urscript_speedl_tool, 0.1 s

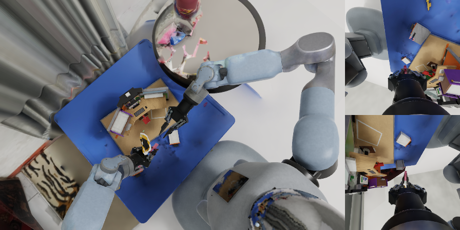R -36 1080 89, -60 36 -72, 71 -17 -68, 19. L -66 1135 34, 51 80 33, -76 24 60, 14. Camera 1304, 0 99 15, 100 0 0

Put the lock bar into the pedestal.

speedl(in_tool([0.000, 0.000, 0.000, 0.00, 0.00, 0.00]), a=5) # right
rq_move(206) # right
speedl(in_tool([0.008, 0.018, -0.019, 0.01, 0.02, 0.32]), a=5) # left
rq_move(255) # left
